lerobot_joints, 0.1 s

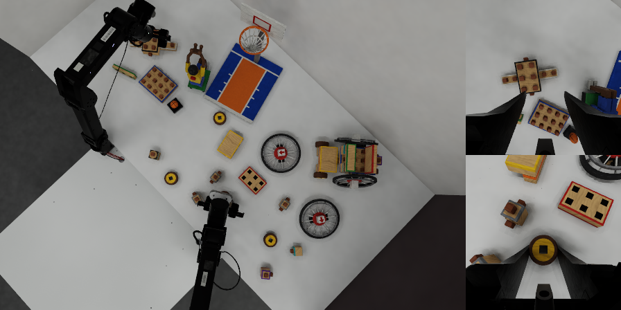R joints 34 51 24 -30 4 4, 194 -183 15, 44 25 -86, 49 -87 -1, 51. L joints 14 110 102 -63 -1 -17, 426 414 130, 28 10 -96, 52 -85 6, 69. Camera 244 -179 1233, 8 7 -99, 71 -70 0
{"right_j1.pos": 33.9, "right_j2.pos": 51.0, "right_j3.pos": 23.6, "right_j4.pos": -29.7, "right_j5.pos": 4.0, "right_j6.pos": 3.6, "right_grip.pos": 58, "left_j1.pos": 14.4, "left_j2.pos": 110.0, "left_j3.pos": 102.3, "left_j4.pos": -63.4, "left_j5.pos": -1.1, "left_j6.pos": -17.2, "left_grip.pos": 78}

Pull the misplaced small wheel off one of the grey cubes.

{"right_j1.pos": 33.9, "right_j2.pos": 51.0, "right_j3.pos": 23.6, "right_j4.pos": -29.7, "right_j5.pos": 4.0, "right_j6.pos": 3.6, "right_grip.pos": 11, "left_j1.pos": 18.2, "left_j2.pos": 113.8, "left_j3.pos": 99.1, "left_j4.pos": -59.4, "left_j5.pos": -4.2, "left_j6.pos": -20.4, "left_grip.pos": 79}
